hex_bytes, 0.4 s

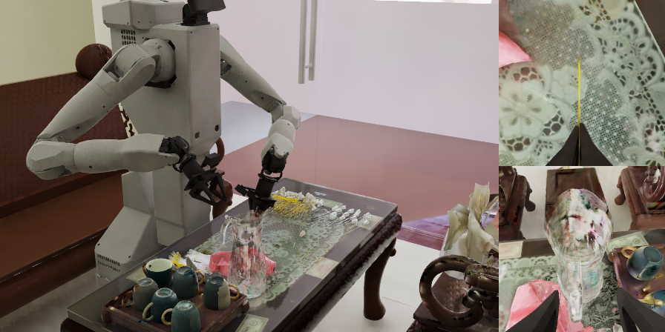R -92 642 1467, 64 56 -53, -63 -2 -77, 49. L 15 833 1746, -34 92 -18, -47 0 88, 1. Camera 912, 0 34 94, 100 0 0

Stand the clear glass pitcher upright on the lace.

7617EC7FB7DD80080B7138017FD7F8800800800FFF
